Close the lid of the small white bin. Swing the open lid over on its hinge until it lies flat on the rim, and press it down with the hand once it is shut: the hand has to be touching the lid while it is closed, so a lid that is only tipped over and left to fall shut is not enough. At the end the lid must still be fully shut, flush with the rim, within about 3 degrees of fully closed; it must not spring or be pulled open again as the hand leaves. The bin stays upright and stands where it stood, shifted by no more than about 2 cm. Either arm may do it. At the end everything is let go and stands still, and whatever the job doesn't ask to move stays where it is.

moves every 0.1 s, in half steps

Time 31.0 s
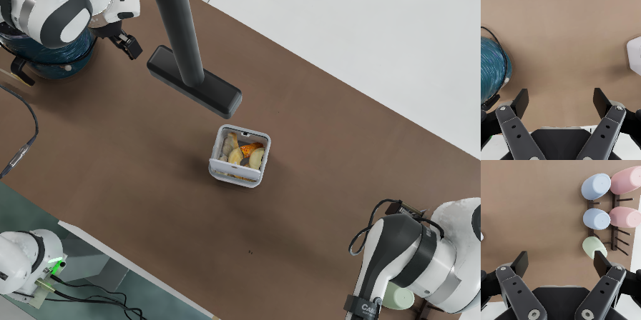C579 R592748262503600502582499443088e529696159 L427750368501600499580499440087e360698270

R480506507503498499460
R461512512503496499460
R434522520505492499460
R413526524508492498460
R412524517509494496460
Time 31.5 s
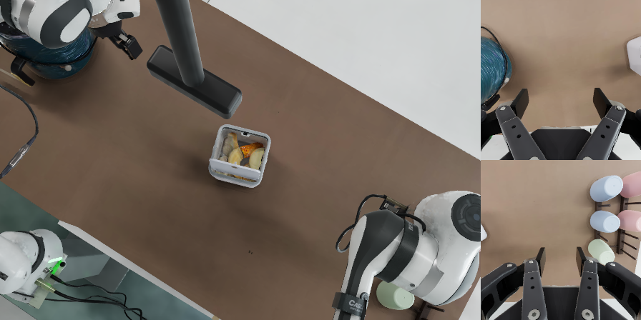C579 R585751267503600504584499446037e528696158 L427750368501600499580499440087e360698270

R408524512509494496460
R405522508509494496471
R404526510511494497486
R427520502509496496495
R426522504509496496500
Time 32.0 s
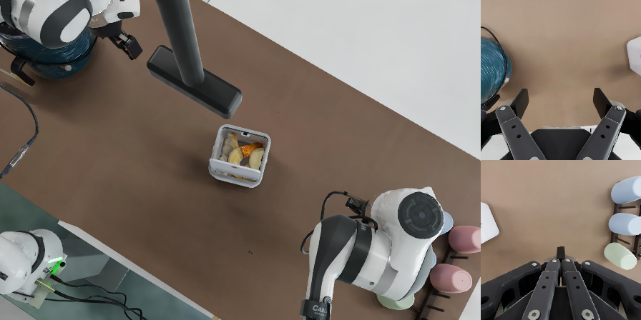C579 R569755271505600508587500451000e524694153 L427750368501600499580499440087e360698270

R424522505509494496500
R413524510509494496500
R430520506508496498500
R427520507508496498500
R424522507509496496500
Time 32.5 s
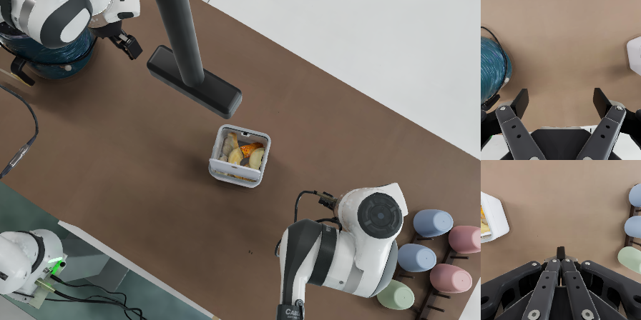C579 R556760275506599512590500456000e521694150 L427750368501600499580499440087e360698270

R415524511511494497500
R431518504509496496500
R428520505509496496500
R428522505509496496500
R419526509509494496500
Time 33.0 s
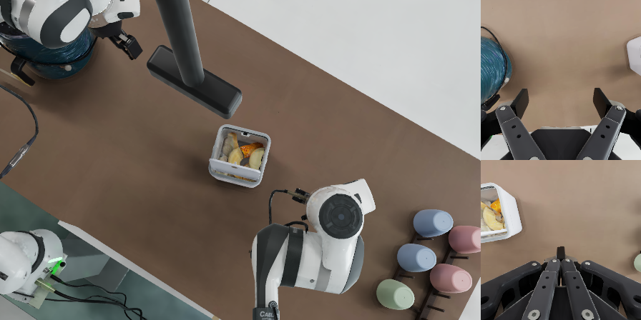C579 R544764278506598516591501460000e519694149 L427750368501600499580499440087e360698270

R435520504509496496500
R433520505509496496500
R432520507509496496500
R422524511510494494500
R440518505507496495500
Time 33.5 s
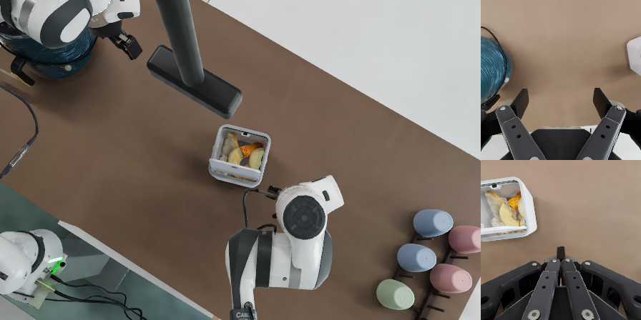C579 R529769282506598521594502465000e517694149 L427750368501600499580499440087e360698270

R436522507508496493500
R437524510508494493500
R427528516509494492500
R443524511508496493500
R441528515508496493500
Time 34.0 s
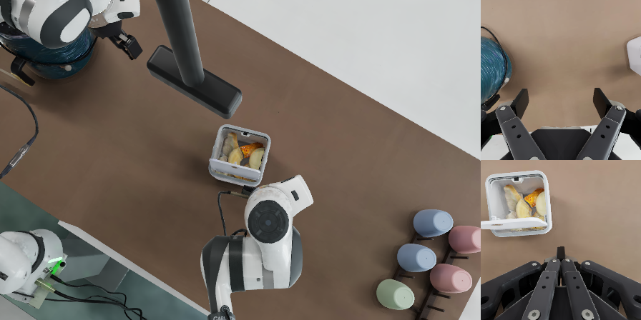C579 R516773284506597525595502469000e516694148 L427750368501600499580499440087e360698270

R438532520508494493500
R432536523508494493500
R442530520507496495500
R448530519507496495500
R458524517507496495500
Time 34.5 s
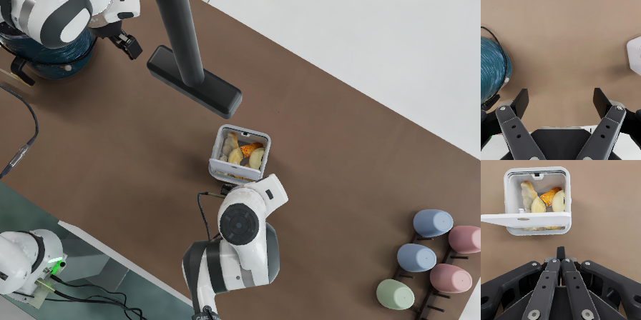C579 R505778287507596529596501473000e515694151 L427750368501600499580499440087e360698270

R463522516505496496500
R466520515505498496500
R471518514505498496500
R476514514505500496500
R480512511
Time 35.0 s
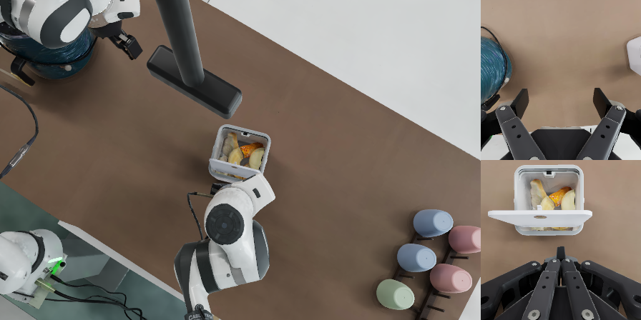C579 R498782288507595531597500476000e515695153 L427750368501600499580499440087e360698270

R480512511504500498500
R480510511
R480510511506498497500
R485508510
R491506508
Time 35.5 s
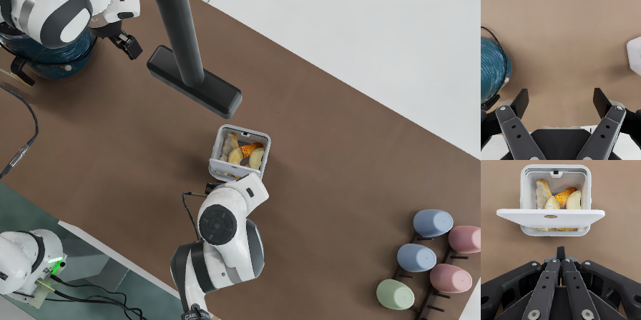C579 R495783289507594532597500477000e514695154 L427750368501600499580499440087e360698270

R496506507
R497504505
R498504503
R498502503
hold
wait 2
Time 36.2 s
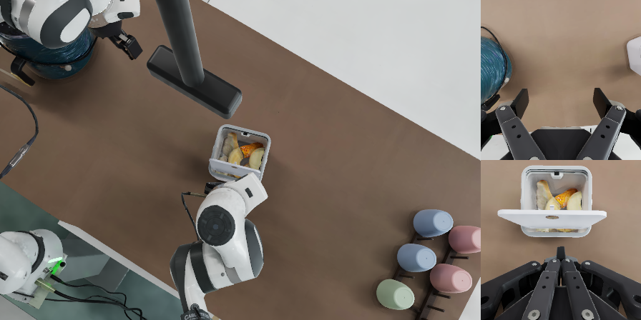C579 R495783290508594533597500477000e514695155 L427750368501600499580499440087e360698270

hold
hold
hold
hold
hold
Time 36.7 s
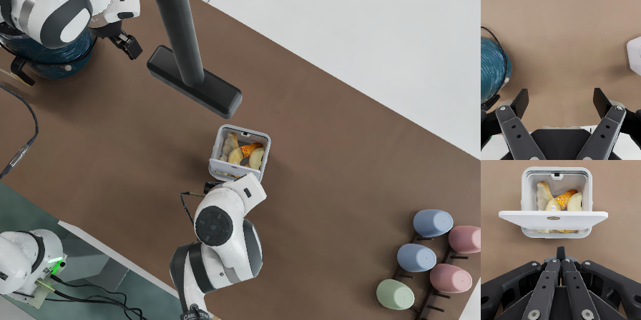C579 R495783290508594534597500477000e515695155 L427750368501600499580499440087e360698270

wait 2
R502500517
R503502534
R507502560
R510500584
R514502600
R517506607
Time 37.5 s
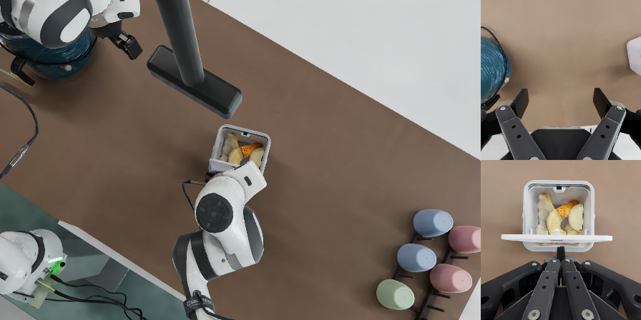C579 R496784299509593535597499477000e516696163 L427750368501600499580499440087e360698270

R520516606
R520524601
R520534594
R517540588
R514528564
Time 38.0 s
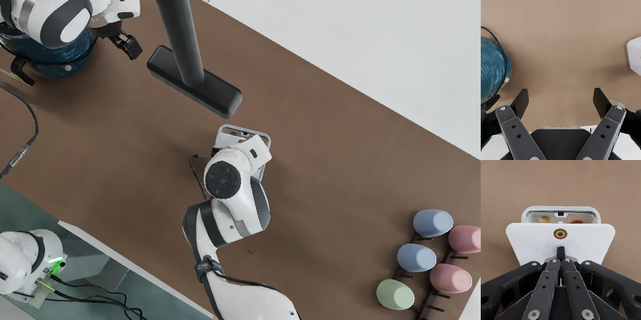C579 R498791314508593535597500477000e519702178 L427750368501600499580499440087e360698270

R510532554
R508530546
R507530541
R503520534
R503518527
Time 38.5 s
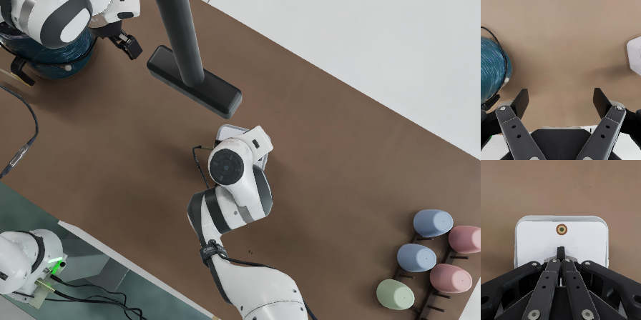C579 R499798320508594533597500477000e520706186 L427750368501600499580499440087e360698270

R503516523
R502516520
R503514518
R503514518
R504514516
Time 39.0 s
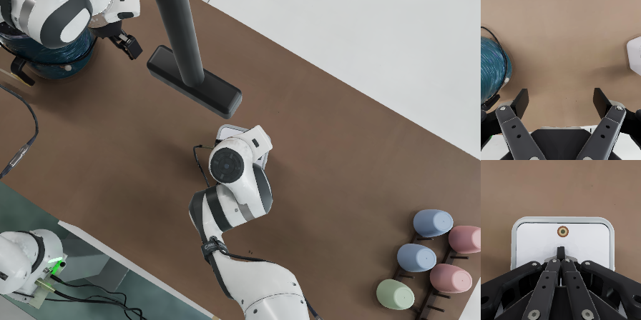C579 R499801321508594534597500477000e521707188 L427750368501600499580499440087e360698270

R504514516
R505516515
R505516512
R505516512
R505516512
R506516510
R506516510
R506516510
R506516510
R506516510
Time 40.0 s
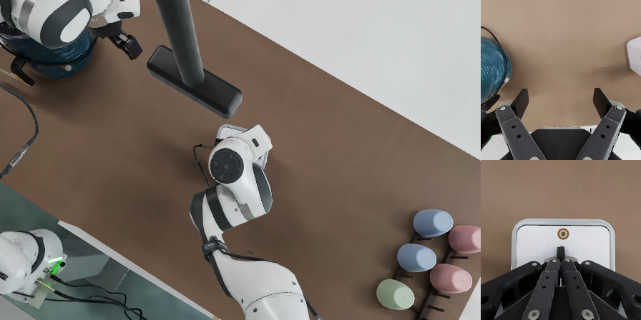C579 R499801322508594535597500477000e521708188 L427750368501600499580499440087e360698270

R504516509
R503516506
R504516505
R502516504
R502516504
R502516504
R502516504
R503516502
R502516501
R502516501
R502516501
R502516501
R502486501
R502456501
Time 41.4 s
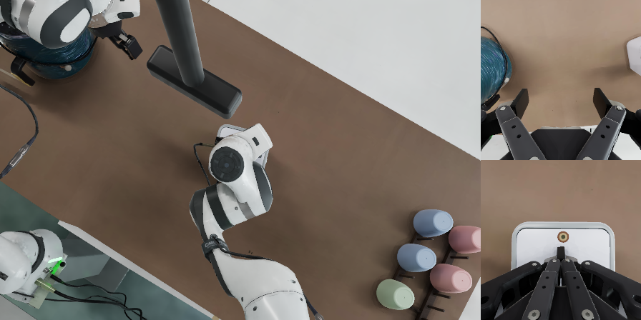C579 R500801323508593535597500477000e520708188 L427750368501600499580499440087e360698270

R500412488496500500540
R494370474497500501540
R483346442496500502540
R480374438496498502540
R476376413496496502540
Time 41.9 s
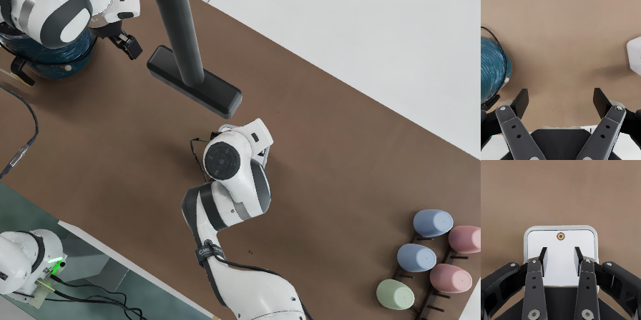C579 R499783321511593535597499474045e519704182 L427750368501600499580499440087e360698270

R471388389495496504540
R467392364495496504536
R475418382495496504524
R485446406496496502511
R493476436495494501500
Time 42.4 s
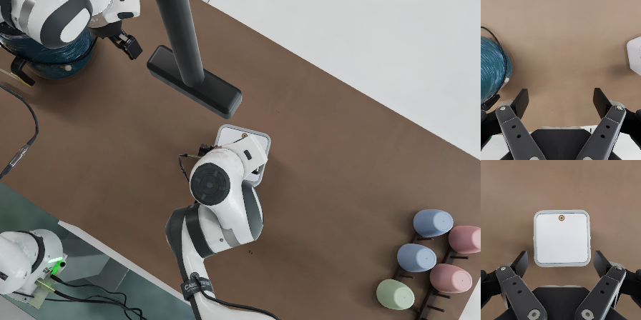C579 R496768308511593535597499474087e517698169 L427750368501600499580499440087e360698270

R495494456494494503500
R494500467494494506500
R494498471494496506500
R494492474497496505500
R494490474497496505500
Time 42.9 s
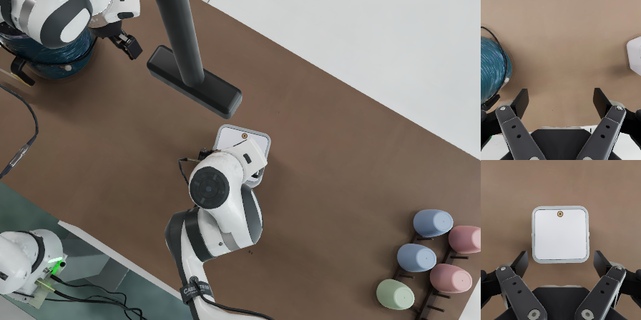C579 R496769306511593534597498475087e516697167 L427750368501600499580499440087e360698270

R493490475497496505500
R493490475497496505500
R493490475497496505500
R493490475497496505500
R493490475497496505500
R496490475498496503500
R501490478
R504492481
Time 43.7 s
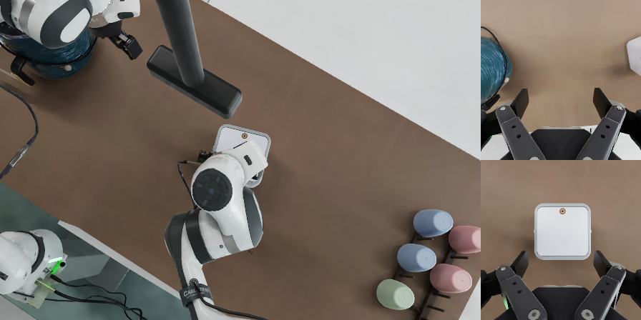C579 R495768304508594534597500476087e516697166 L427750368501600499580499440087e360698270

R501496487
R501498489
R500498491
R500498493
R500498493
R500498493
R500498493
R500498493
R500498493
R501498494
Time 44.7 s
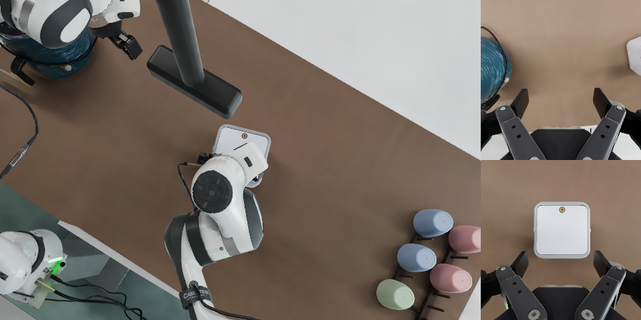C579 R495768304508594534597500476087e516697165 L427750368501600499580499440087e360698270

R501498494
R500498496
hold
hold
hold
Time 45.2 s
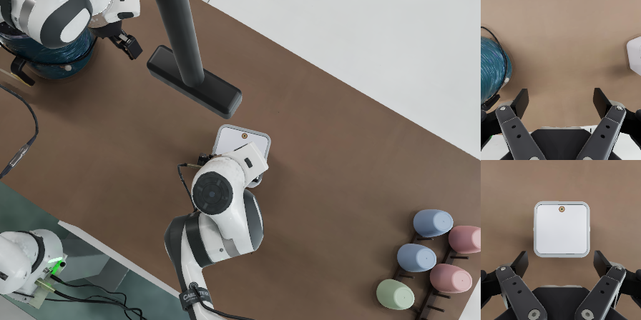C579 R495768303508594534597500477087e516697164 L427750368501600499580499440087e360698270

hold
hold
hold
hold
hold
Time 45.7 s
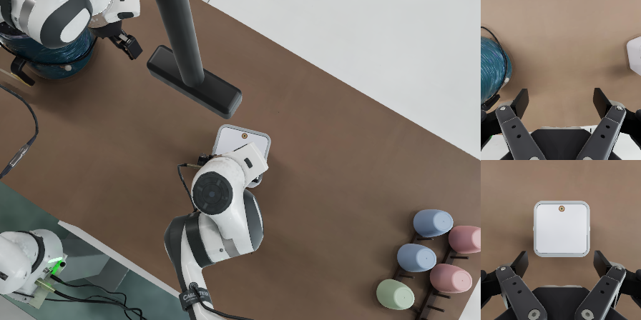C579 R495768303508594533597500476087e516697164 L427750368501600499580499440087e360698270

hold
hold
hold
hold
hold
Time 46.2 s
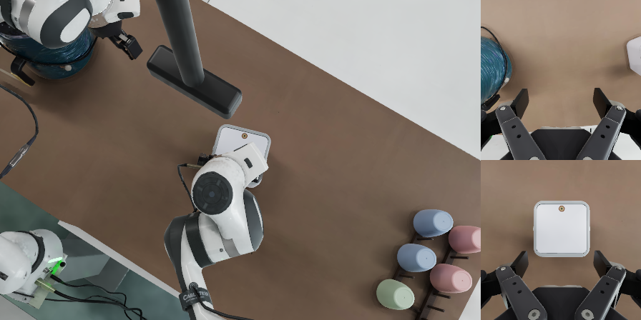C579 R495768303508594533597500476087e516697164 L427750368501600499580499440087e360698270

done
